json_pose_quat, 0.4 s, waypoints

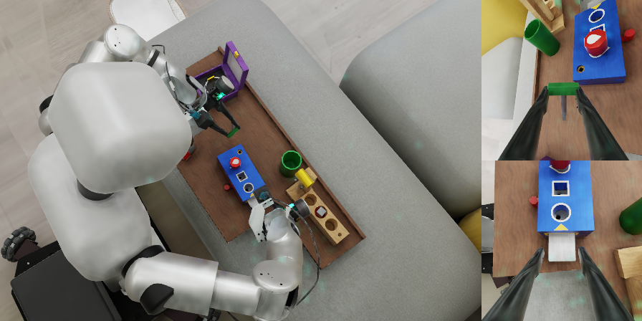R 258 -116 101, 4 67 -74, 100 -5 1, 40. L 292 73 132, 34 -78 -53, -87 -3 -50, 31. Camera 101 -280 1145, 16 26 -95, 85 -53 0
{"right": {"position": [0.258, -0.116, 0.101], "rotation": [0.245, -0.675, -0.645, -0.261], "gripper": 0.040}, "left": {"position": [0.292, 0.073, 0.132], "rotation": [0.126, 0.547, -0.684, 0.466], "gripper": 0.031}}

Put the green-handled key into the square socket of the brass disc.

{"right": {"rotation": [0.244, -0.675, -0.646, -0.260], "gripper": 0.041}, "left": {"position": [0.287, 0.058, 0.147], "rotation": [0.161, 0.631, -0.492, 0.578], "gripper": 0.000}}
